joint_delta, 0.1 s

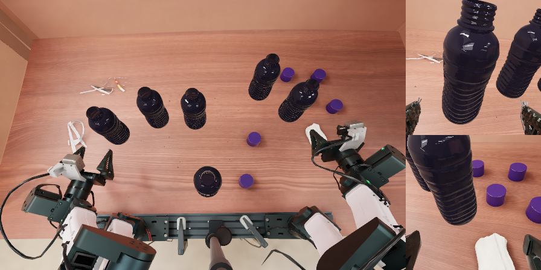R joints -44 68 17 13 -49 -26, 278 -346 123, 89 18 -41, 16 -98 -8, 91. L joints 66 63 10 10 73 34, 222 357 139, 96 -19 -19, -16 -98 13, 91. Camera 58 28 787, 31 1 -95, -2 -100 -2

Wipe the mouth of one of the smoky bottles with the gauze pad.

R462609535515449389500 L541649517518558686500
